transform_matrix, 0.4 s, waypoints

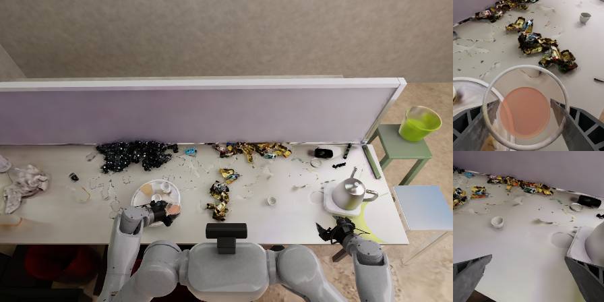R 249 -417 205, 76 27 -59, 35 -94 2, 82. L 323 259 139, 48 -52 -70, -74 -68 0, 58. Camera -171 -14 1333, 57 2 -82, 1 -100 -2
right matrix: 0.550 0.349 0.758 0.249 0.219 -0.937 0.272 -0.417 0.806 0.016 -0.592 0.205; gripper: 0.082
left matrix: 0.475 -0.735 0.483 0.323 -0.517 -0.678 -0.523 0.259 0.712 -0.001 -0.702 0.139; gripper: 0.058

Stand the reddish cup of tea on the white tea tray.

left matrix: 0.555 -0.621 0.552 0.329 -0.437 -0.783 -0.442 0.350 0.707 0.004 -0.707 0.130; gripper: 0.056
